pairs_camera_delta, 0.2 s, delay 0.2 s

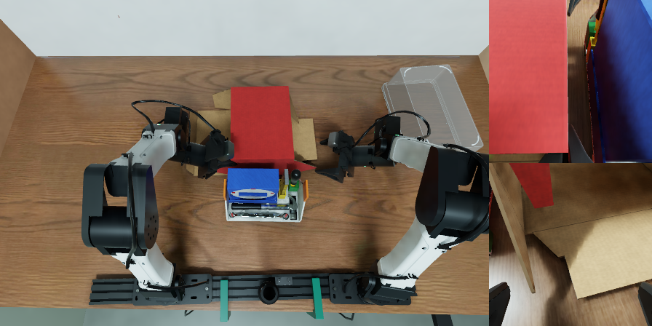R 229 -17 841, -82 1 57, 24 -91 35, 92. L -32 1 782, 85 20 48, 1 92 -40, 2. Camera 820, -2 -37 -93

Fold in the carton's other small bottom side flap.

R: position x=-13 y=-43 z=+21 rotation rx=-0.2 ry=+0.6 rz=+3.6 grip=-1 | L: position x=-3 y=+3 z=+6 rotation rx=+0.1 ry=-1.9 rz=+0.8 grip=-2
